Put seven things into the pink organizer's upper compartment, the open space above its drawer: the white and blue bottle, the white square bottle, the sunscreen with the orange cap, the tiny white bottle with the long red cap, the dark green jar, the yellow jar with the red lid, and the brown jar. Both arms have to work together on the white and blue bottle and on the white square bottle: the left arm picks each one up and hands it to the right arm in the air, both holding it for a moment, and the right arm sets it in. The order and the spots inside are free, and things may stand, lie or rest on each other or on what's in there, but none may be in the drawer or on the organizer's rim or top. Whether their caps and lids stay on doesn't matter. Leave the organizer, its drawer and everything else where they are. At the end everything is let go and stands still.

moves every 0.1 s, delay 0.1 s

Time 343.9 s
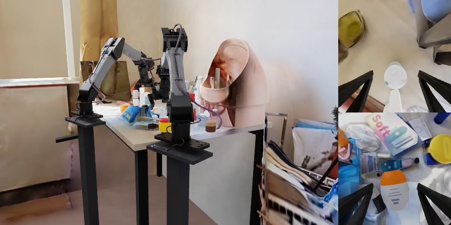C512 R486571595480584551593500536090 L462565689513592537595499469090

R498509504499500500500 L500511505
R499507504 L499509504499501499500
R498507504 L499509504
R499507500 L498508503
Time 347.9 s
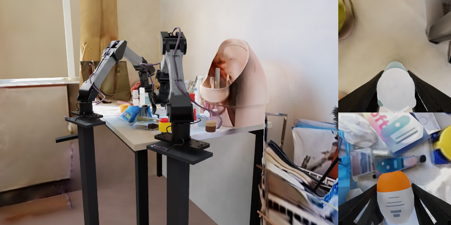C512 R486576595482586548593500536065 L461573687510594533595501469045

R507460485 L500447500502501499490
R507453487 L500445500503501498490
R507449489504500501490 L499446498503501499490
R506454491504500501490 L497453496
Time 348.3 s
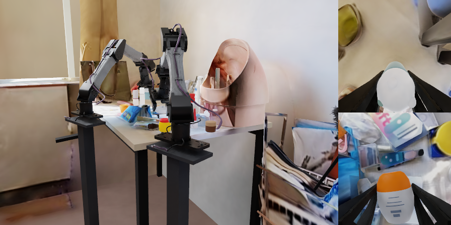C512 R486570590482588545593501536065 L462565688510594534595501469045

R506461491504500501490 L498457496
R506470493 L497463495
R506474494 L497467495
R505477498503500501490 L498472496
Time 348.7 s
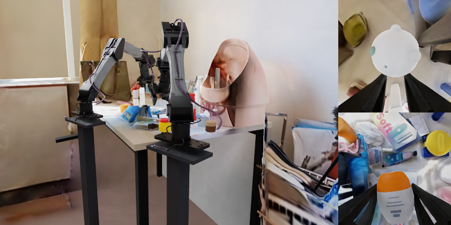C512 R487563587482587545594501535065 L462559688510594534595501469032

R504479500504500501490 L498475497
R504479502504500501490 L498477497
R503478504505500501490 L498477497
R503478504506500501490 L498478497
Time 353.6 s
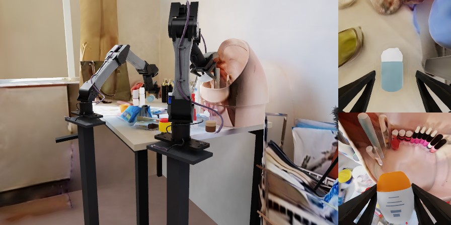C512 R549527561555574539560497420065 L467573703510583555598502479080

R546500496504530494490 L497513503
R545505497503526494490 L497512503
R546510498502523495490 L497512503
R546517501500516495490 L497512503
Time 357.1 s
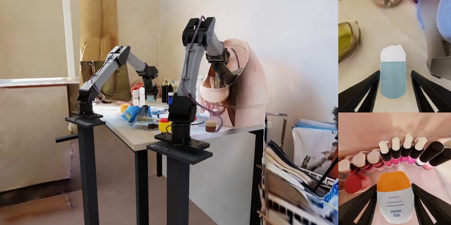C512 R587545567569569522529502404065 L466576703510584553598502479053

R504523498497502499490 L500497502501499499485
R504518499497502499516 L500497502501499499486
R504514499498502499516 L500497502501499499486
R504514498498502499512 L500497502
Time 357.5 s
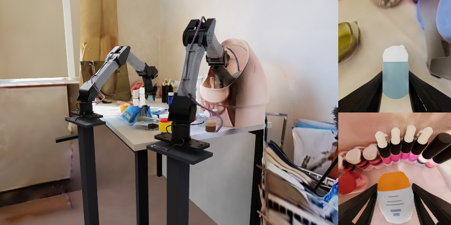C512 R587548567569569522529501404073 L467576703510584553598502479044

R503515498497502499500 L500497502
R498505496497501499500 L500487501
R492496494497501499500 L500477501
R483487491497499499500 L500466501
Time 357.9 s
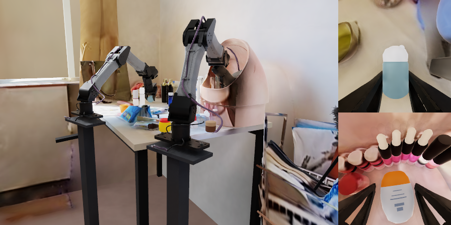C512 R587548567569569522529502404079 L466576703510584553598502480044

R476477488497497499500 L500456502
R466473487497494499500 L500453501
R461476487497491499500 L498453499
R458485485496488500500 L498456497
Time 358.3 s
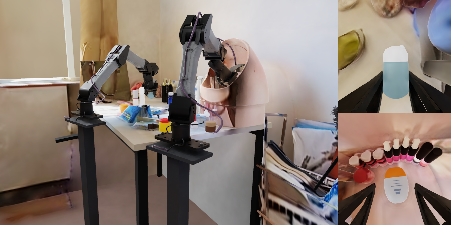C512 R581539565569568526533503405079 L467570704510584553598501480044

R458493484494487500500 L497458497
R458494486494486500500 L498459498
R458492488495486500500 L498461498
R458491488496486500500 L498466498
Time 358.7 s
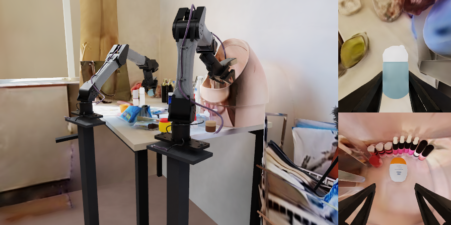C512 R569533561565568534545502411079 L467565704509585552598502480044

R459491487496486500500 L498469498
R459493486496486499500 L499469499503500498490
R460494485495485499500 L500468501504500498490
R460495483495484500500 L500468501504500498490
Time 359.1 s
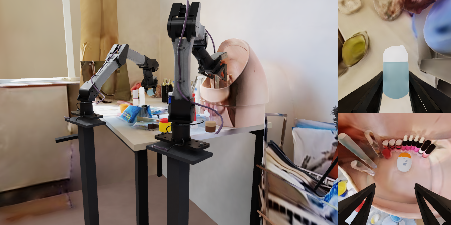C512 R554526558558567546560503420079 L467565703508586551598503480044

R461495482494484500500 L500469501504500497490
R461496479495483500500 L500470501504500498490
R461498478494482499500 L499471500504500498490
R463500475494481499500 L500471500504500498490
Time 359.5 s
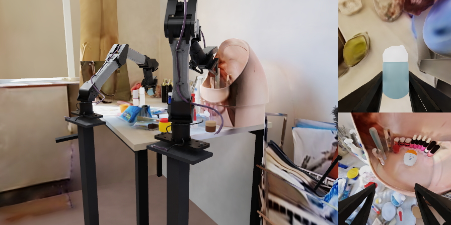C512 R542520553549567556573503432079 L467564703508586551598502480044

R464500474494481499500 L500471501504500498490
R464501474494480499500 L500471500504500498490
R464501473494479499500 L500471501504500498490
R464502474493479499500 L500471501504500498490
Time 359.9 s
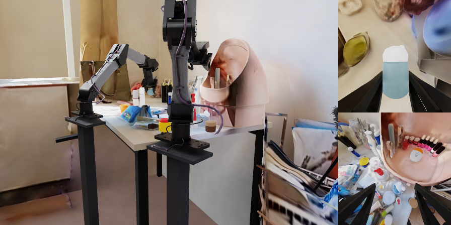C512 R533515546539566564584503446079 L467564703508586551598502480044

R464503473493479499500 L500471501504500498490
R464504474493479499500 L500471501504500498490
R467506476493481499500 L500471501504500498490
R475508481493485499500 L500473501504500498490
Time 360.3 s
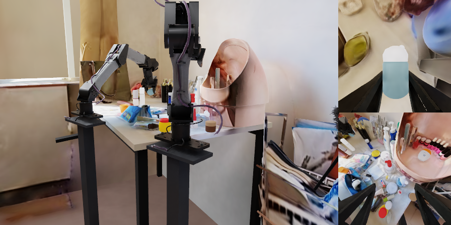C512 R521510537523566572594502467079 L466563703508586551598502480044

R479509485493487499500 L500478501503500498490
R482509487493489499500 L500488501
R483507489494490499500
R486505490496492499500 L499504498
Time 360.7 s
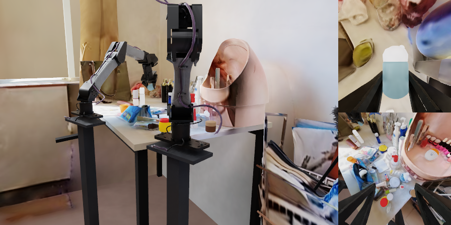C512 R516511533516568572597501477079 L467556704510583554598501480044

R489503493497494499500 L499505498
R490502494497495499496 L499504499
R491502496497495499500 L500504499
R491501496498495499500 L500504499
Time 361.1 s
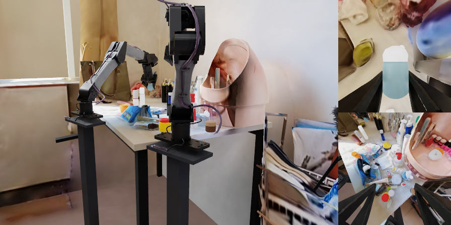C512 R512511530511569571599501484076 L467556704510584554598501480044

R492498496499495499500 L500504499
R493497497499496499500 L500504500
R496498499 L500504500
R497500501 L500504500
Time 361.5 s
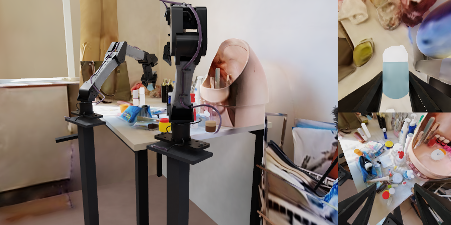C512 R510510528508569571599501488076 L467556704510584554598501480044

R498501502 L500504500
R498501502 L500504499
R499501502 L500504499
R499500503 L500504499
R499500503 L500504499
R499500503 L500505499
R499500503 L500504499
R499500503 L500504499
R499500503 L500504500
R499500503 L500504500
R499500503 L500504499
R499500503 L501501493503503500490
R499499502 L503497487505506499490
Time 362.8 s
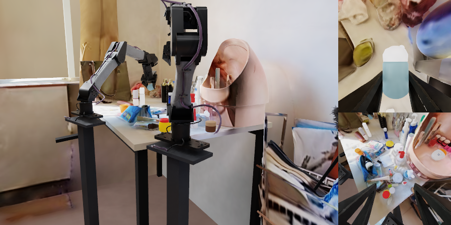C512 R510510528508569572599500489076 L467556703510584554598501480044

L506489477511511499490
L513475475517516496490
R501502501 L520466473522519495490
R501502501 L526461474525522493490
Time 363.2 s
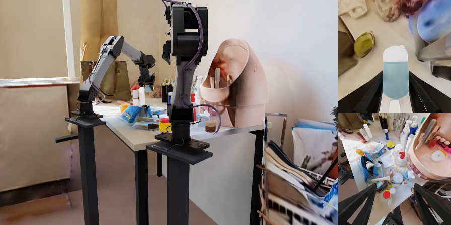C512 R510509528507569572599501489076 L464556692515581557596503471044

L527463475526522493490
L524467474526522494490
L523468473526522494490
L523467471526522494490
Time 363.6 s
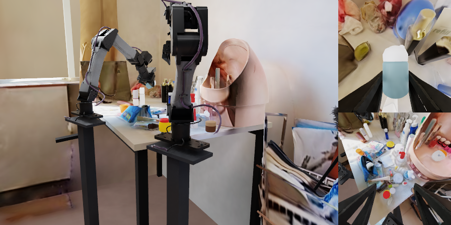C512 R510510528507569572599501489076 L468548681530568567588507453043

L523465470526523494490
L523463469526523494490
L523463468526523494490
L522464466526522494490
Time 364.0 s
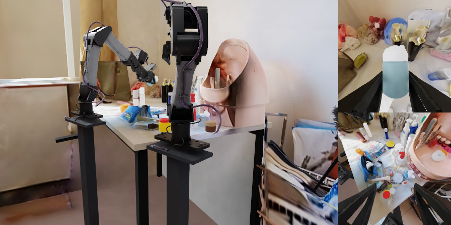C512 R510510529507570571599500489076 L471541670546553571578514439043

L522465464526522494490
L521465463526522494490
L520465462525523494490
L519465461525523494490
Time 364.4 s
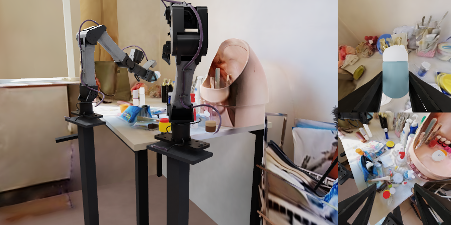C512 R510510529507570571599500489076 L475535660560539570567524429043

L519467459525523494490
L519470456525523495490
L519473454525522495490
L518474452525522495490
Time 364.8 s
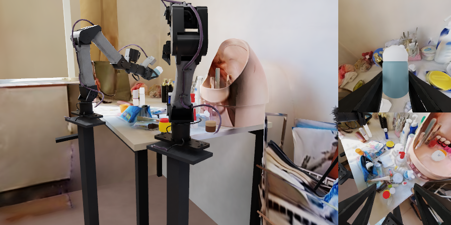C512 R510510529508570571599500489076 L479528648575524562552536423043

L516475452525522494490
L515477451524522494490
L514478451524521494490
L514480449524521494490
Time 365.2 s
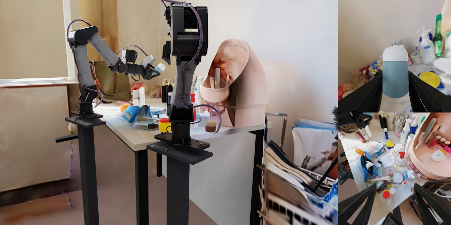C512 R510510529508570571599500489076 L484523633588510547536551422043

L513482448524521494490
L512484448523520494490
L511486448523520494490
L510487447522520493490
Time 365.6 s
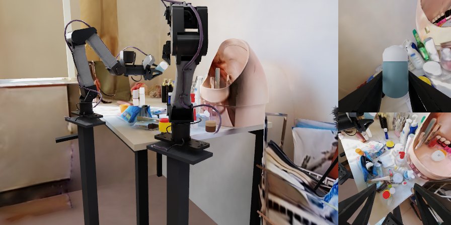C512 R510510529508570571599500489076 L488520619595501530523564426043

L509489447522519493490
L508492447521519494490
L508496448521518494490
L508499449520518495490
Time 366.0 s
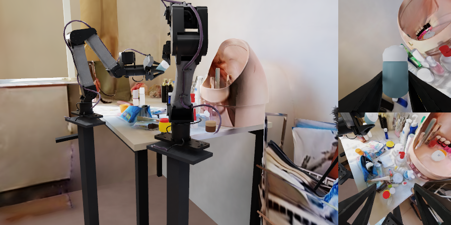C512 R510510528508570571599500489076 L492516604599492511513575436043

L508503449520517496490
L508506449519517496490
L507508449519517496490
L507510450518516497490
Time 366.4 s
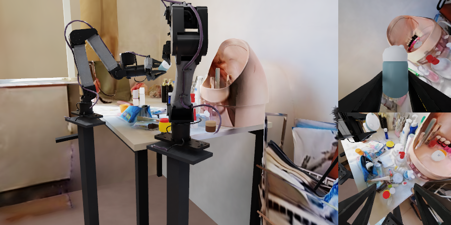C512 R510510528508570571599500489076 L495516589599489492505585448043

L506510450518516497490
L506509451518516496490
L507509452518516496490
L508507452519516496490
